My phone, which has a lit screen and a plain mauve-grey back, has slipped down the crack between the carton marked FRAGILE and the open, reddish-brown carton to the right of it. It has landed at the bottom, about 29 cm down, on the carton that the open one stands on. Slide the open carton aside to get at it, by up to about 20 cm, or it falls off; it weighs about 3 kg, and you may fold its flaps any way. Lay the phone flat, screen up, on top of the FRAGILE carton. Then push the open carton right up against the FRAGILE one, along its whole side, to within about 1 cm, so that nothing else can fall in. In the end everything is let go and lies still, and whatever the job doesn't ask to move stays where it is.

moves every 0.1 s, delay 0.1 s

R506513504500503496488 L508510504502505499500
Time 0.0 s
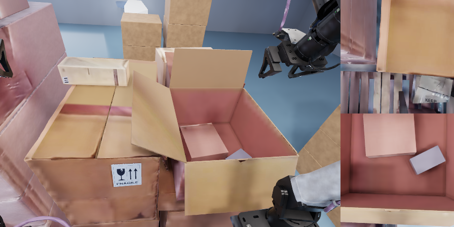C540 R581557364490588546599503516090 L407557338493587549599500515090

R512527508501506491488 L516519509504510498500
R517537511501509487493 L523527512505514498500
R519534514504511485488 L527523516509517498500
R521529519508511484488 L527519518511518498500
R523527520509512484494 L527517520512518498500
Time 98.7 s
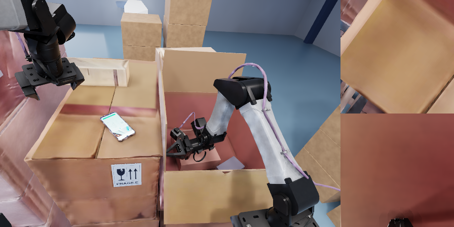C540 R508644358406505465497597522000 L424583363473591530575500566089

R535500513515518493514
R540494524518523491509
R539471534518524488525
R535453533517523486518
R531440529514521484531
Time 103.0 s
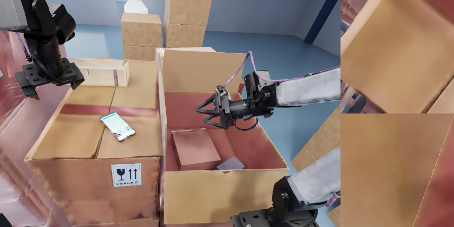C540 R535598364412544519548580535089 L424583363473591530575500566089

R501497504
R501498503
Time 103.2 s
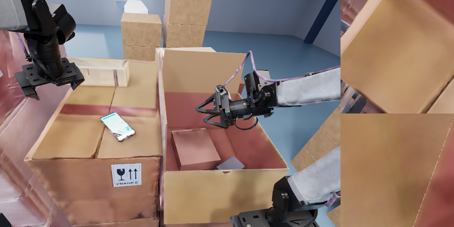C540 R535598364412544519548580536089 L424583363473591530575500566089

done
